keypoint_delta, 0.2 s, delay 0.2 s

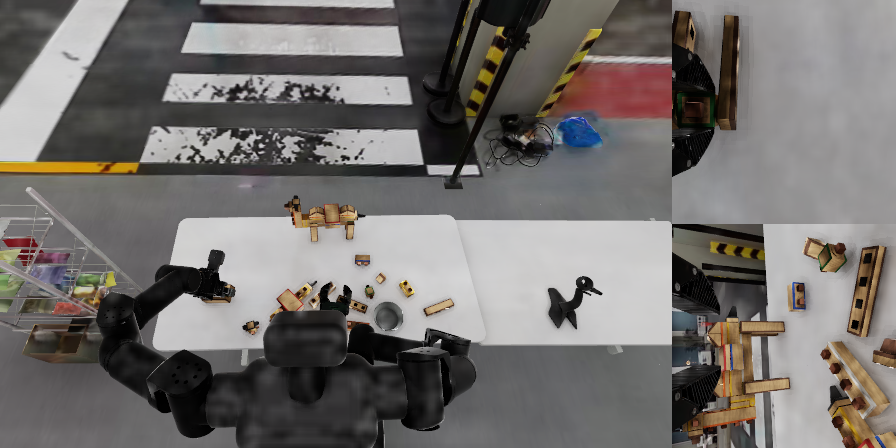R 22 1194 484, 8 50 86, -100 -2 10, 47. L -411 1354 527, 6 97 25, 99 -2 -16, 31. Camera 1429, 1 85 53, 100 -2 0

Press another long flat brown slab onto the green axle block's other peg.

R500500500504500499495500500 L512525496485501502515501497
